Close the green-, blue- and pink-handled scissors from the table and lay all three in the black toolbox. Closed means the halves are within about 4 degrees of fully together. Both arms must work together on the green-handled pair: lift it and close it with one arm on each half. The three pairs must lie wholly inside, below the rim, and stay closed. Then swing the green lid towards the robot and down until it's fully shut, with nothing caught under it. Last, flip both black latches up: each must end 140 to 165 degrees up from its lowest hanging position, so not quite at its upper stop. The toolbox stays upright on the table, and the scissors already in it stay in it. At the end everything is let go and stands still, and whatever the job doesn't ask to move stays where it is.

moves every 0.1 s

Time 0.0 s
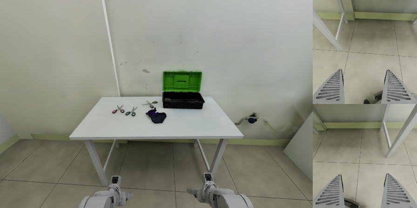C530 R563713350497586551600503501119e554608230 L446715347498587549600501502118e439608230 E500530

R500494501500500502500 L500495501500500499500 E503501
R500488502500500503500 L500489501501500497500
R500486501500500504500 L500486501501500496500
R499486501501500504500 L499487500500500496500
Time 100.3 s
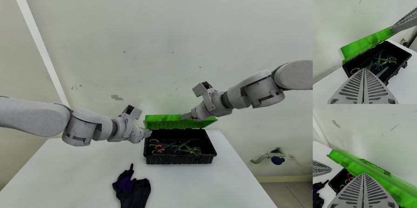C531 R533598372457569558581501559000e633528269 L496614364548564560578501437000e393507281 E500530

R500508489503498502500 L500510494502500498500
R499509489502498502500 L501513491502500497500
R499508489502498502500 L501512491503500496500
R500507490502499502500 L501511492502499497500
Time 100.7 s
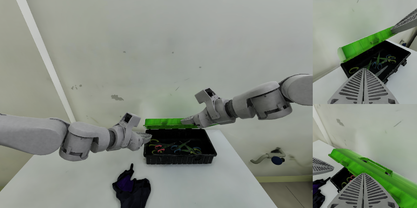C531 R534602368454567558579500561000e635534263 L496619361550560562577501437000e391513281 E500530

R504500494500500501515 L501511493502499497500
R508493498499501500515 L501513493502500497500
R511490500499501499512e501491496 L500515493502499497500
R513489501498501498500e500489497 L500514494503499497500
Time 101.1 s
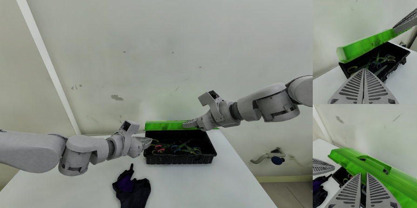C531 R537602365455569557580502561013e635535260 L496623359552555565577502437000e390519281 E500530

R512479506 L500515493502499497500e496522499
R509489503500501499500 L499512495e496517498
R510497500497503498536 L499512495501499497500
R514500500494504496536 L500512496503500497500
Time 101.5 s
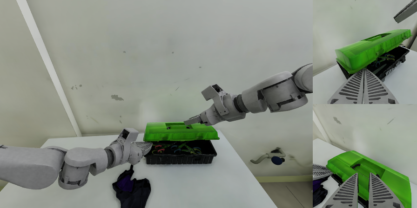C531 R541599365458572555581503559038e635531261 L497627357554551567577501437000e389526281 E500530

R516501501494503494519e497473512 L499515494503499497500
R517501501494503494500e496471511 L499516493503499497500
R512497503497502496500 L500511494
R512499502497503496536 L500508496501500498500
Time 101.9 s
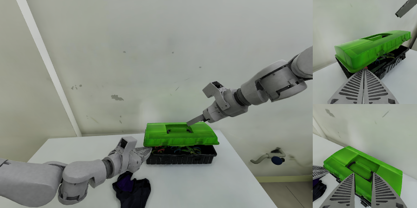C531 R546599364464579550583503555057e634523265 L496632354555547569578501437000e390532283 E500530

R515503499495504495536 L501505498502500498500
R517503500494503494519 L500506497502500498500
R517502500494503495500e492475511 L501506497502500498500
R512501501496503496500e494480507 L500504498
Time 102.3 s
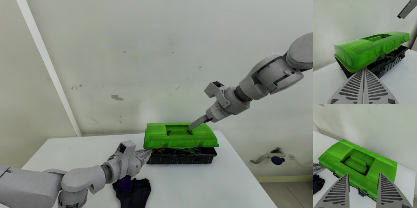C531 R551602363471585544586503551083e631515269 L496635353556544570577501437000e390536284 E500530

R510498502497502496536 L500504498
R514501501495503495536 L501503499501499498500
R517503499493504495519 L501503499
R517504499493503495500 L501504498502500498500
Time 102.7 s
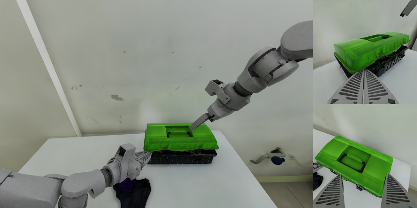C531 R556602362478590537588502547118e629509272 L496637352557542571578500437000e391538285 E500530

R513503500496502496500
R505501500 L499500496
L498498493
R502500501 L497498490
